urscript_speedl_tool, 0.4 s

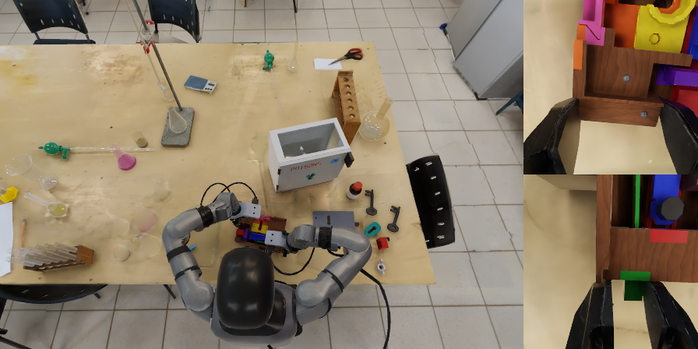R 71 998 202, -22 98 3, 18 1 98, 21. L -81 989 307, 23 97 -2, -12 1 -99, 54. Camera 1024, -1 90 44, 100 1 0

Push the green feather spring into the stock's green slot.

speedl(in_tool([-0.022, -0.006, 0.004, 0.02, -0.08, 0.03]), a=5) # right
rq_move(185) # right
speedl(in_tool([0.001, 0.000, 0.000, 0.00, -0.01, 0.00]), a=5) # left
rq_move(127) # left
